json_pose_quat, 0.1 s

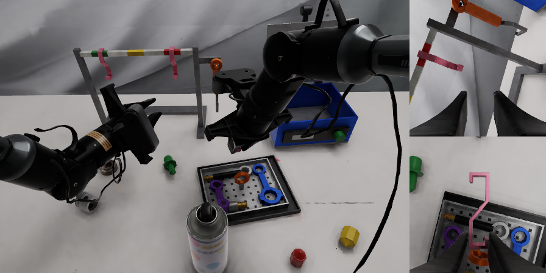R 395 -54 106, 23 25 -94, 40 -90 -14, 17. L 463 118 148, 87 -47 -11, -27 -30 -91, 25. Camera 16 -12 480, 73 4 -68, 1 -100 -5
{"right": {"position": [0.395, -0.054, 0.106], "rotation": [0.100, -0.966, -0.194, -0.138], "gripper": 0.017}, "left": {"position": [0.463, 0.118, 0.148], "rotation": [0.219, -0.502, 0.549, -0.632], "gripper": 0.025}}

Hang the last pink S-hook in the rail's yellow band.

{"right": {"position": [0.405, -0.016, 0.134], "rotation": [0.128, -0.937, -0.292, -0.146], "gripper": 0.002}, "left": {"position": [0.449, 0.098, 0.142], "rotation": [0.247, -0.430, 0.610, -0.618], "gripper": 0.030}}
